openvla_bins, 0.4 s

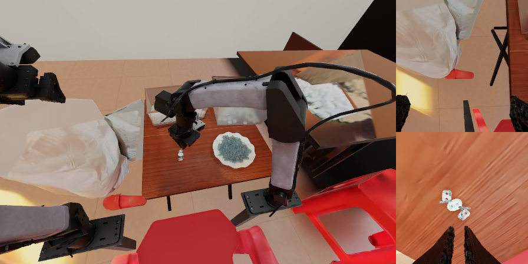R -59 55 604, -10 63 77, 79 52 -32, 12. L -402 -84 385, -12 24 96, 99 -8 15, 94. Camera 577, 7 -64 -77

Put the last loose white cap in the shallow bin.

121 142 134 128 128 129 33 128 128 128 128 128 128 255
